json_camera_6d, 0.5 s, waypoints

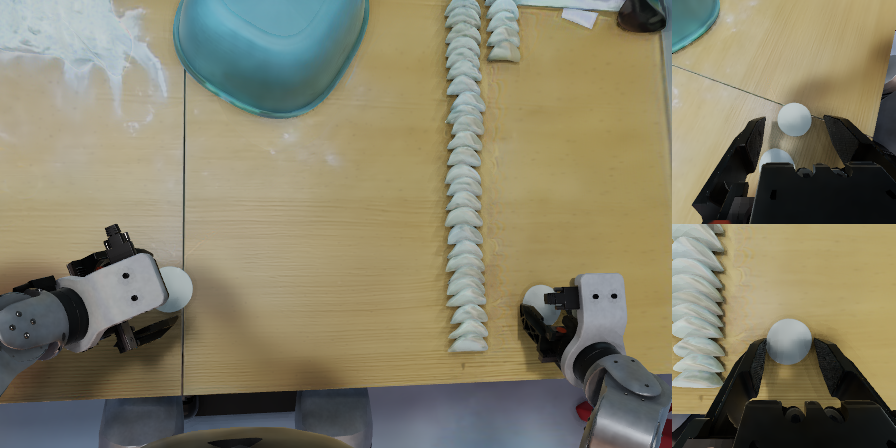R 246 100 729, -15 -38 91, 99 -1 16, 50. L -180 66 636, 45 -12 89, 38 92 -7, 64. Camera 703, 15 -13 -98
{"right": {"position": [0.246, 0.100, 0.729], "rotation": [0.051, -0.924, -0.379, 0.988, -0.009, 0.156], "gripper": 0.050}, "left": {"position": [-0.180, 0.066, 0.636], "rotation": [0.807, -0.370, -0.460, 0.384, 0.921, -0.069], "gripper": 0.064}}

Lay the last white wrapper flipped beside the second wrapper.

{"right": {"position": [0.238, 0.089, 0.686], "rotation": [0.063, -0.925, -0.374, 0.988, 0.005, 0.156], "gripper": 0.049}, "left": {"position": [-0.180, 0.066, 0.636], "rotation": [0.807, -0.370, -0.460, 0.384, 0.921, -0.069], "gripper": 0.066}}
